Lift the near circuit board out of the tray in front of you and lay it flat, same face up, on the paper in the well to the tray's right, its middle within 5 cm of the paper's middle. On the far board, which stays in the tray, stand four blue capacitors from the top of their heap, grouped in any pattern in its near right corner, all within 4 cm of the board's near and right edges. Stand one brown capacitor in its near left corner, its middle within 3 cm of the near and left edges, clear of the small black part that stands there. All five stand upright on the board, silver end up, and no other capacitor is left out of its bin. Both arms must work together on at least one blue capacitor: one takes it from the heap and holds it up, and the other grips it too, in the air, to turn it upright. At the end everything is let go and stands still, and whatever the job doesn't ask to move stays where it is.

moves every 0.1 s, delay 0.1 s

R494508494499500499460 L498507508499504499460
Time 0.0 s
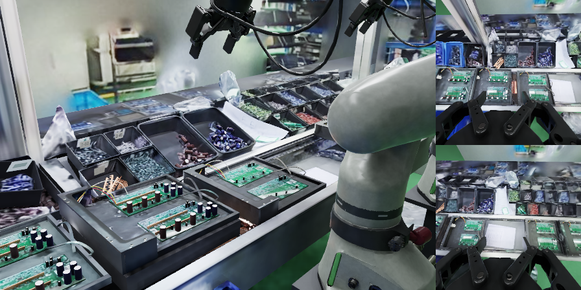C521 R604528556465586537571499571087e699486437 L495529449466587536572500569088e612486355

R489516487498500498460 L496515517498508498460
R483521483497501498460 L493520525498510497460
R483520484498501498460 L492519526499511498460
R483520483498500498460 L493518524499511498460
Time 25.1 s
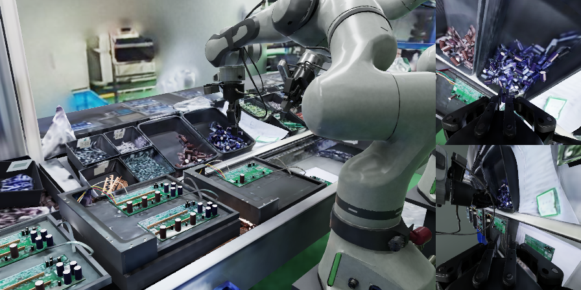C521 R558594580449564443542577548026e666490546 L514612566507599485524513596012e556513471

R480498477501506499500 L504493484504487489490
R481497477501507499500 L503494483504487489490
R482497477500507500500 L502494483504487489490
R482497477500507500500 L502494483504487489490
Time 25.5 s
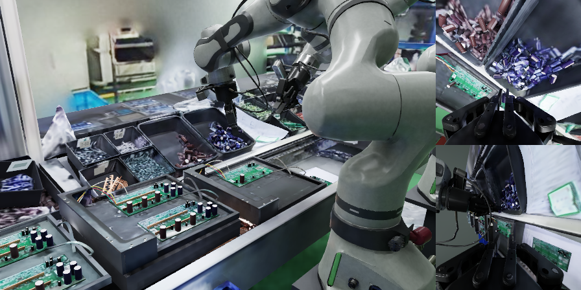C521 R550593571445564447546577544026e664485542 L515610559524597494505505600012e553502466

R482497477500507500500 L502494483504487489490
R481496476501507500500 L502495482504487489490
R481497477500507500500 L502495483504487489490
R482497477500507500500 L502495483505487489490
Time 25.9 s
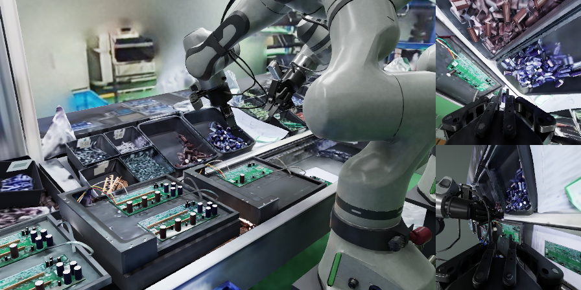C521 R541591561440564452550577539026e662481539 L515608551540592505486501599012e550494460

R481498478500507500500 L502495483505487489490
R481499478500507499500 L502495483504487490490
R489500487501504499500 L502495491503492494490
R491501490501504500500 L502495494503494495490
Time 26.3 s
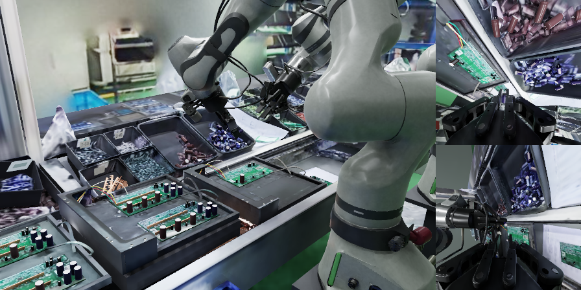C521 R533591552436564458554577534026e660479537 L515606544550584518467499595012e547487455

R491501491500504500500 L503496494502493494490
R489503487500504500500 L500497490502492494490
R491501491 L500496493502495496490
R493502495 L502496498502497497490
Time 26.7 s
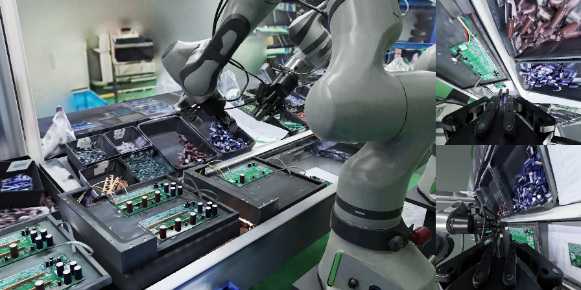C521 R529591547434564461556576532026e657479537 L516605541554580525458500591012e546485452

R495504497 L502497499501497498490
R494505496500501500500 L500497498501497498490
R494504496 L500496498501498498490
R494503497 L500497498502498498490
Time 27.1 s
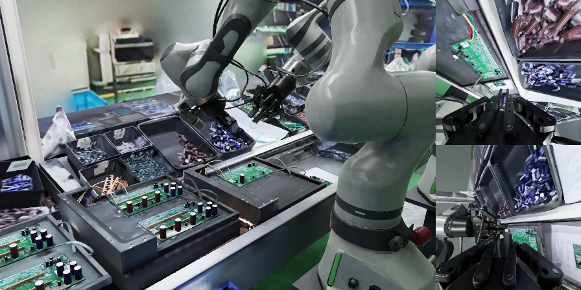C521 R527593546434564462556577531026e656481538 L516604540555578528455500589012e546483450

R495504497500501500500 L501498498502498498490
R495503498 L501497498
R498502499 L501497500
L500498501
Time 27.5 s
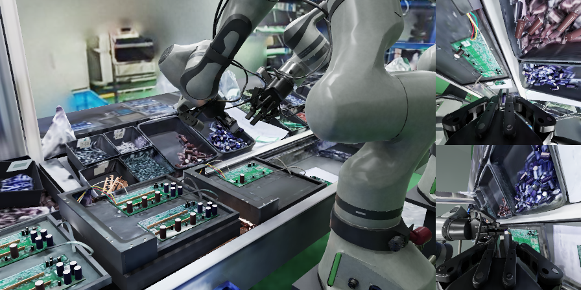C521 R525594544433564462557577531026e655482539 L516604539556577530453500588012e545483449

hold
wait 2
R494506497501502501500
R490511495
R489512493500502501500
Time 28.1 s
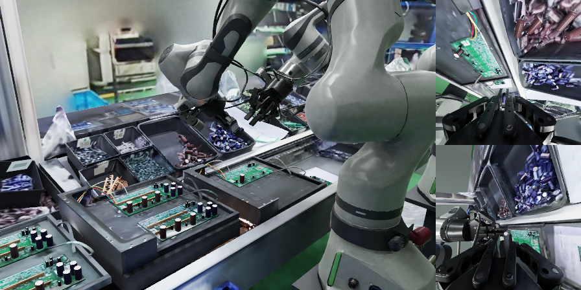C521 R523596543432564464556577530026e654483540 L516604539556577531453499588012e545483449

R492508497
R494505499
R494506498
R496504499
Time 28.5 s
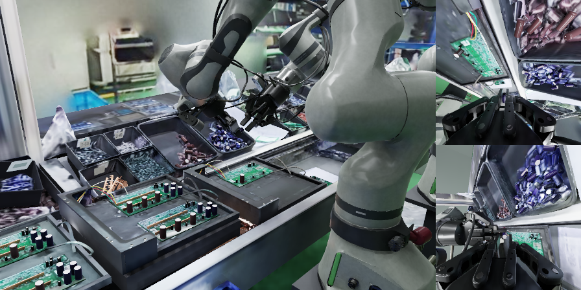C521 R521599542432564464557577529026e652487544 L516604539556577531453499588012e545483449

R496503499
R496503498
R494505498
R495505498
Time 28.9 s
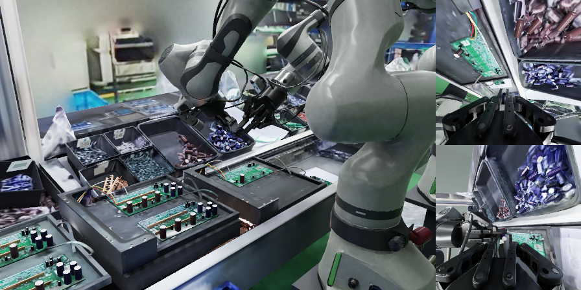C521 R519600541432564464557577529026e650488545 L516604539556577531453499588012e545482449

R498502500501500500474
R500500500501500500474
R500499500500500500477
R500500500500500500486
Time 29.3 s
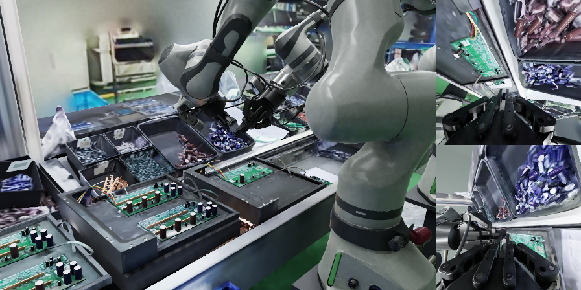C521 R518601541432564465556577530013e649489545 L516604539556577531453499588012e545482449

R500500500500500500487
R500500500500500500487
R500500500500500500487 L500500500500499499515
L500500500500499499515
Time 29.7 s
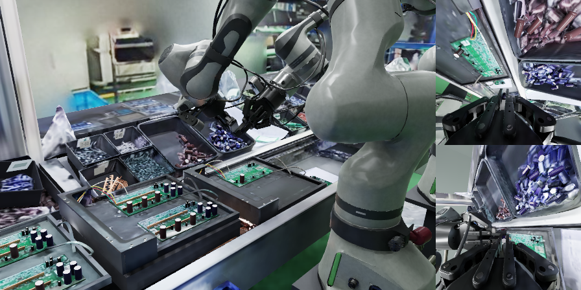C521 R518601541432564465556577530012e649489545 L516604539556577531453499588012e545482449

L500500500500500500514
L501501500499500501506
hold
hold
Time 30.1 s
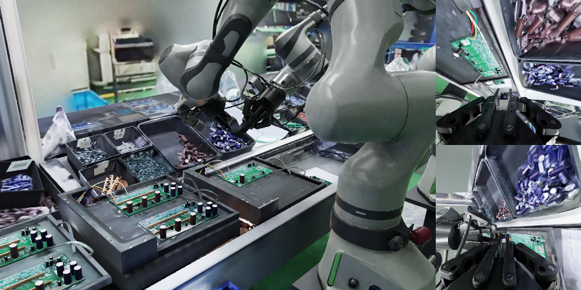C521 R518601541432564465556577530012e649489545 L516604539556577531452500588027e545482449

hold
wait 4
L500499500
hold
R509494502 L493492496
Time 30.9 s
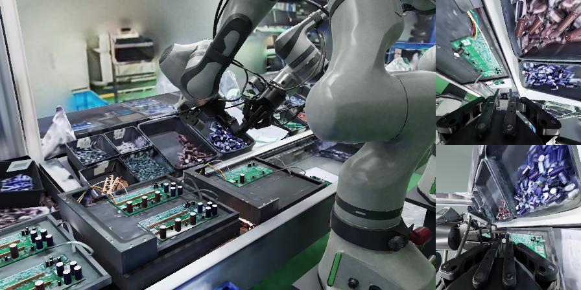C521 R518601541432564465556577530012e649488545 L516603539556577531452500588027e545482449

R517488504501500498490 L487484493
R523491498505497493490 L483480485501502502540
R520499488508495488490 L483484479502504505540
R514508481510495485490 L485491474502504508540
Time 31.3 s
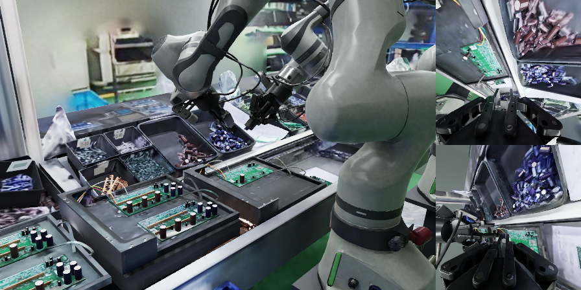C521 R526598540439572467561570537012e649480535 L510597534554579530455497589038e545478444

R513511483510495485490 L485493472502505510540
R513513486510495485490 L486494471502505511540
R512513487510495484490 L486495472502505511533
R510514485511495484490 L486497471502505511524
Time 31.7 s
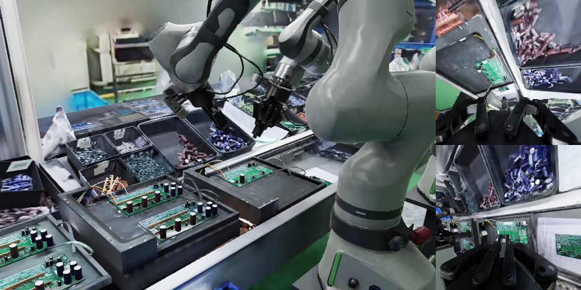C521 R530603534456586474570551550012e639470520 L504594523545585529462489592069e547472436

R511515485511495484490 L486497471502505510515
R511517487510496485490 L486497471503505510507
R510517489510496485490 L486497471503505510500
R508517490511495485490 L487497470502505511500
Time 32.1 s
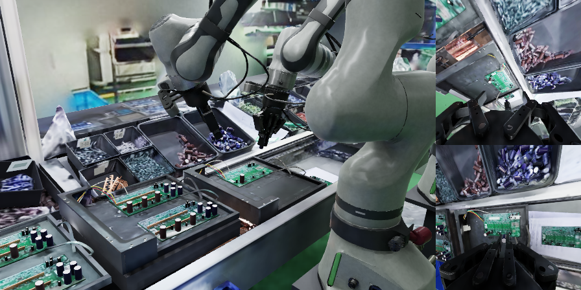C521 R535609527478596485574527561012e630468509 L497593511533590529471480594089e549467427

R507516490512495484490 L486497470502505511500
R505520492509496488490 L486497471502504510500
R503524495507497491490 L486498471502505510500
R502526501503499496490 L486497471502505511500
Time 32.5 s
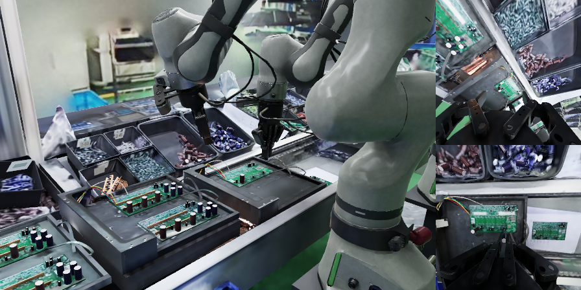C521 R538616522498600498572503569012e623470506 L491592498521593530482474595089e551463416

R499522502 L487497471503504510500
R499511502 L493498482502503506500
R500503501 L493498485501503505500
L491498487501503506500
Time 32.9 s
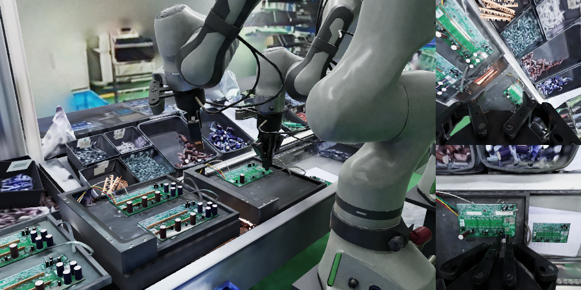C521 R538624522500600499572501569012e618474509 L487591488512594532491469595089e553460406

L491498483501502506500
L495498487501502504500
L495498492501502503500
L495499493501501503500
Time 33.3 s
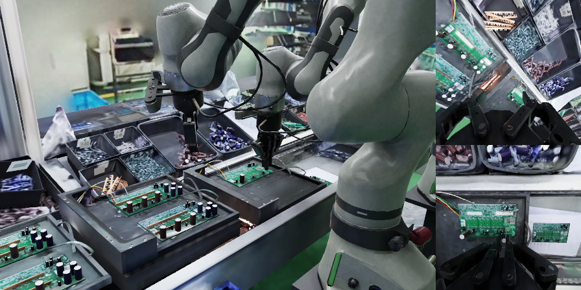C521 R538624522500600500572500569012e618473509 L484590483506594533497467594089e554460401

L495499491500501503500
L497498493500501503500
L496498494501501502500
L496499493501501502500
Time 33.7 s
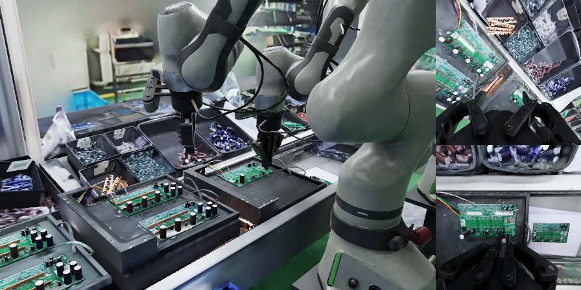C521 R538624522500600500572500569012e618473509 L483589480503594533500467594089e554459398

L496499493501501502500
L497499497
hold
hold
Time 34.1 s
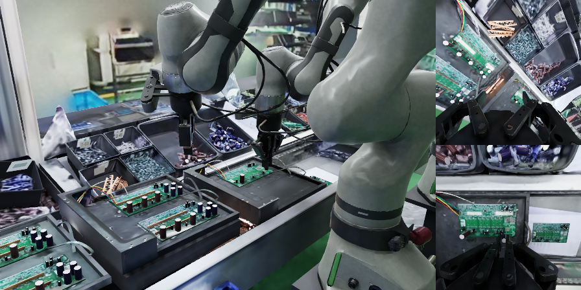C521 R538624522500600500572500569012e618474509 L482589478501594534501466594089e555459397

hold
R500504500
R500508500
R499509500
R498507501
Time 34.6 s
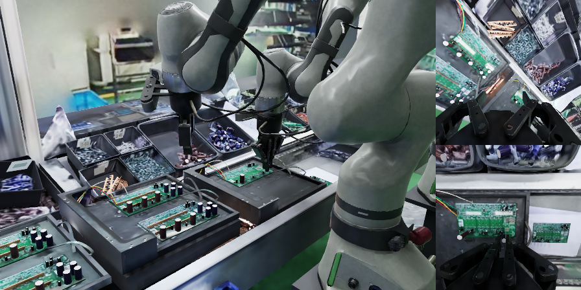C521 R538625522500600500572500569012e617474509 L482589478501594534502466594089e555459397

R498502501
hold
R499500500500500500514
R500501500500500500506
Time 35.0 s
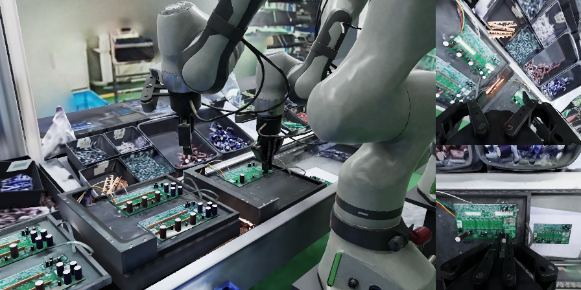C521 R538626522500600500572500569012e616475510 L481589478501594534502466594089e555459397

R500501500500500500506
R500500500
R499489500
R500479500
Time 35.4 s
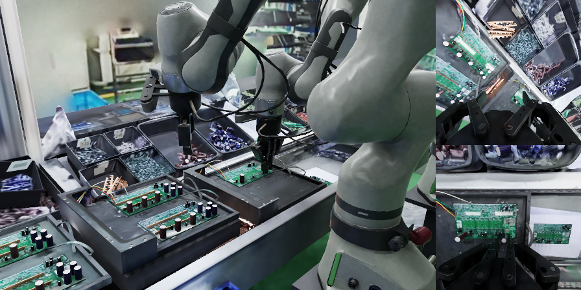C521 R538626522500600500572500569018e617474509 L481589478501594534502466594089e555459397

R496472504503504500500
R491474508505509500500
R484481511508513499500
R481485515509515499500
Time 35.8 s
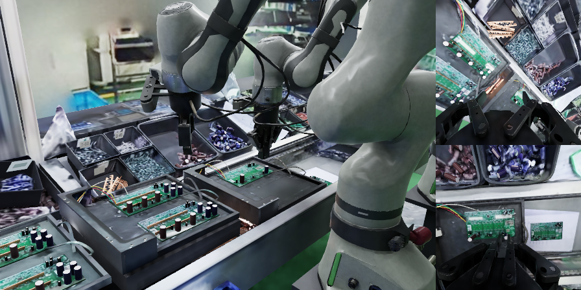C521 R534615525500600507580496559018e619471504 L481589478501594534502466594089e555459397

R479488517510515499500
R480490517510515499500
R479492518510515499500
R478491517510515499500
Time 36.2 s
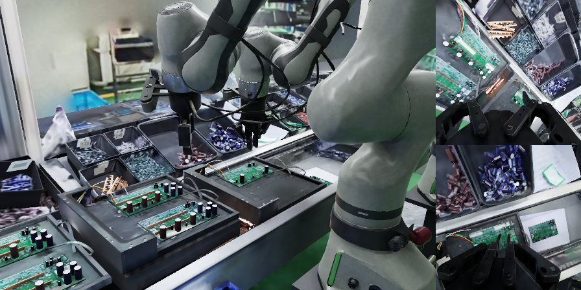C521 R526610532503598520591489540018e615473502 L481589478501594534502466594089e555459397

R478493518510516499500
R478494518511516499500
R478495519510515499500
R479496518509514499500
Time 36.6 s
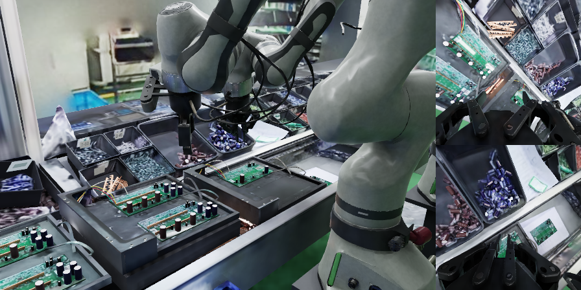C521 R516607540511593534598484512018e607478500 L481589478501594534502466594089e555459397

R487497512506509499500
R489500509505507500500
R490500510505509500500
R488501512505508499500
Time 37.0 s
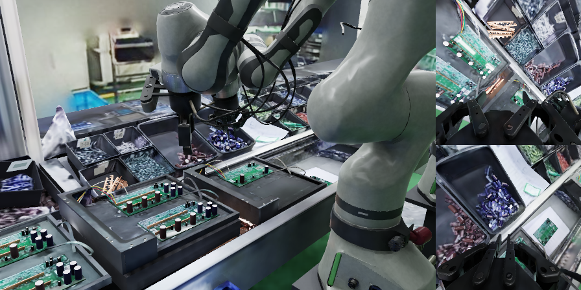C521 R511606544516591539599483499018e602483500 L481589478501594534502466594089e555459397

R490502507504505499500
R495503505502503500500
R499504504501502500500
R498506505501502500500
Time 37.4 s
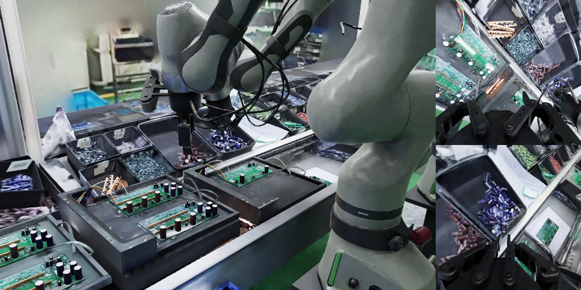C521 R507607547519588543598483491018e597487500 L481589478501594534502466594089e555459397

R497506503
R497505504501502499500
R498504504
R498503502
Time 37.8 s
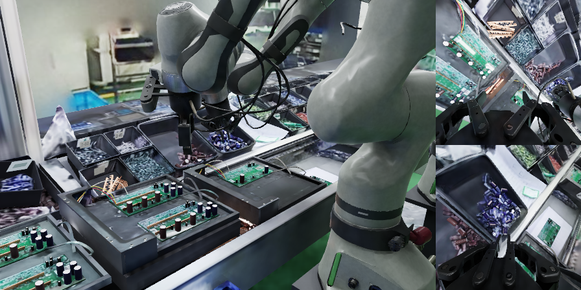C521 R506610549521588544598483488018e595490500 L481589478501594534502466594089e555459397

hold
hold
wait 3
R502504501502501503500
R503507502504502506500
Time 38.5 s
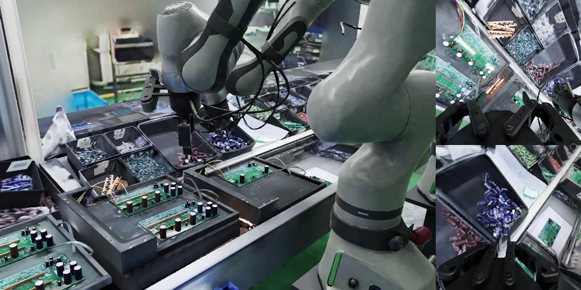C521 R506610550520588544598484487018e595490500 L481589478501594534502466594089e555459397

R505511503507503509500
R505511504507504510500
R504511504506502508500
R503510505504501505500
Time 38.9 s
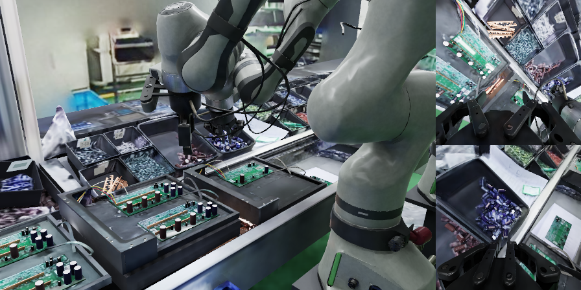C521 R508614551512586550598496482018e596488498 L481589478501594534502466594089e555459397

R501506504502501502500
R499505503
R499505504
R499506504
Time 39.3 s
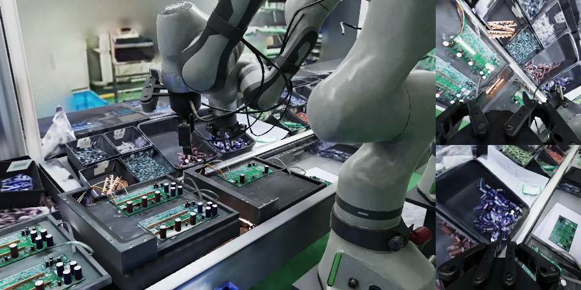C521 R509617552511585552598499481018e595489498 L481589478501594534502466594089e555459397

R499507504
R499507504
R499507504
R498503502500500501482
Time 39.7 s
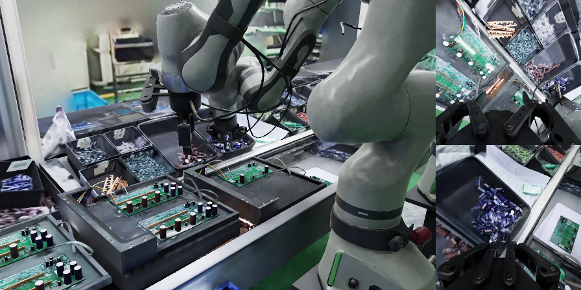C521 R509619554511585552598499481018e595490498 L481589478501594534502466594089e555459397

R498501501500500501482
R499500500500499500484
R500500500500499500488
R500500500500500500488
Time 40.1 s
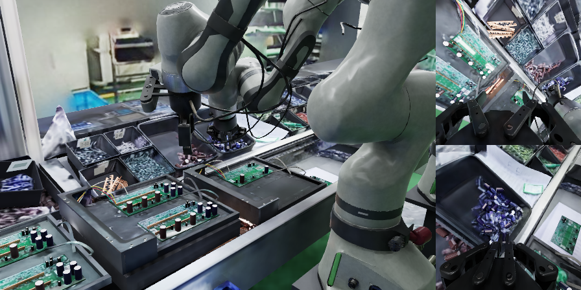C521 R509619554510585552598500481011e594490499 L481589478501594534502466594089e555459397

R500500500500500501488
hold
hold
R501490499
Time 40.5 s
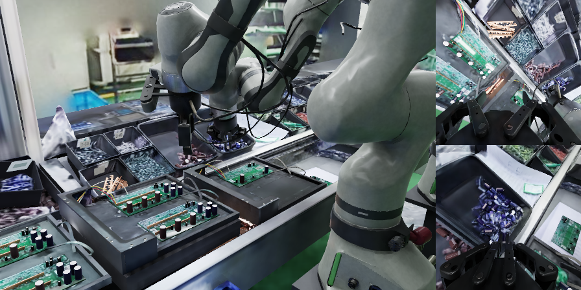C521 R509619554510585552598500481011e596489499 L481589478501594534502466594089e555459397

R501479498498500500490
R507478493491498499490
R512487489485496499490
R514496488482495500490
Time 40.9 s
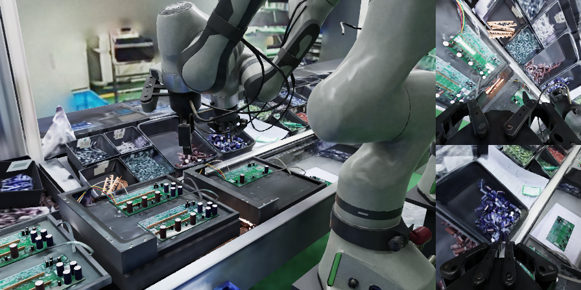C521 R510612552509589545599498483011e599485500 L481589478501594534502466594089e555459397

R512498486481494500490
R512498485481495500490
R512498486481495500490
R512500486481495500490
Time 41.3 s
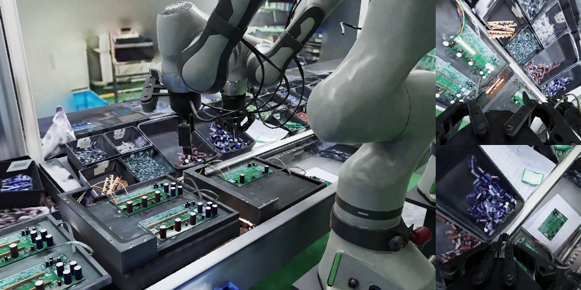C521 R516611547507598521600494492011e607480506 L481589478501594534502466594089e555459397

R512499485481495500490
R512500485482495500490
R512500485482495500490
R511501486481495500490
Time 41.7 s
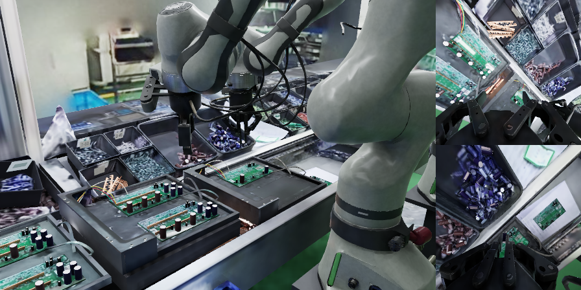C521 R521611541507600495600493501011e611480513 L481589478501594534502466594089e555459397

R510502487481495500490
R510503488481495500490
R510504486482495500490
R509504486482495501490
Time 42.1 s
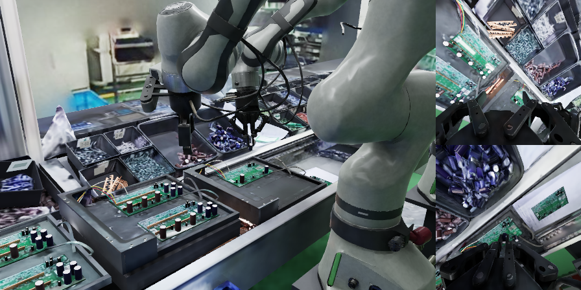C521 R527612535510594468599493511011e613482520 L481589478501594534502466594089e555459397

R509504487482495501490
R509505489481495500490
R509507490481495500490
R506511491486496500490
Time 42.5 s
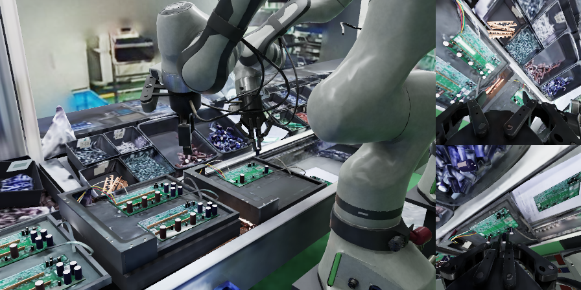C521 R532614530513582445598497520011e613489528 L481589478501594534502466594089e555459397

R504513494492498500490
R502510494495498500490
R501505497496499500490
R499506500
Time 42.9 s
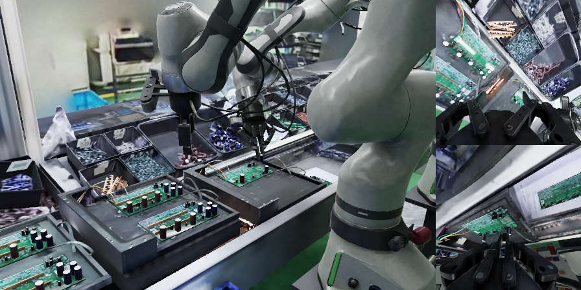C521 R534619527516575436597500524011e612495533 L481589478501594534502466594089e555459397

R499507501
R499509499
R499509500
R499509501
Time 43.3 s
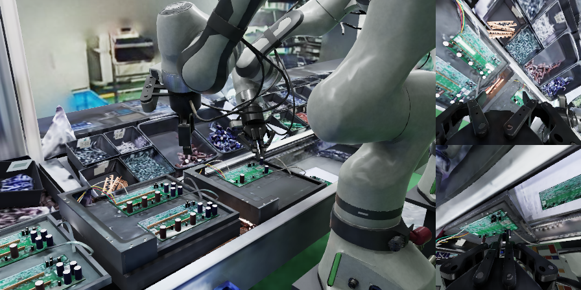C521 R534621527516574435597500524011e611497534 L481589478501594534502466594089e555459397

R499508501
R499505501
R499503500
hold
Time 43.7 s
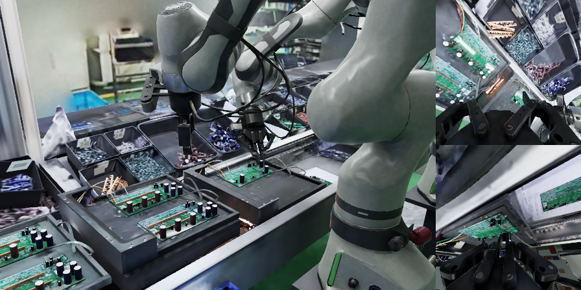C521 R534623527516574435597500524011e610499535 L481589478501594534502466594089e555459397

hold
hold
hold
hold
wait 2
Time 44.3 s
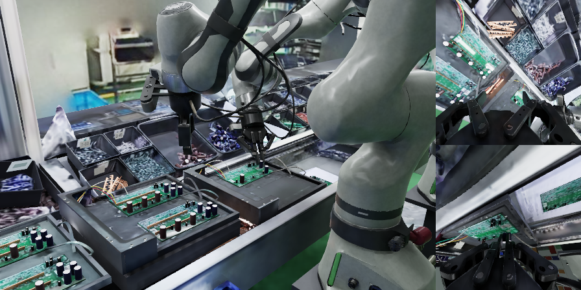C521 R534624527516574435597500524011e610499535 L481589478501594534502466594089e555459397

hold
R500503499
R500507498
R500508499
R500506500
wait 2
